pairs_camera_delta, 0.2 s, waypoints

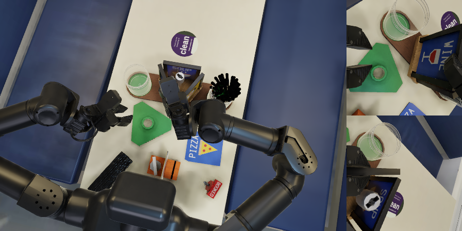R -22 -108 1086, -22 -51 83, 94 -33 5, 14. L -177 -6 1115, 37 -9 93, 57 80 -15, 29. Camera 1259, -1 -17 -98

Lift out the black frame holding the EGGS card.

R: position x=+1 y=+1 z=+3 rotation rx=-0.4 ry=+0.3 rz=-0.1 grip=-14 | L: position x=+0 y=+0 z=+0 rotation rx=+0.1 ry=+0.0 rz=+0.0 grip=+1
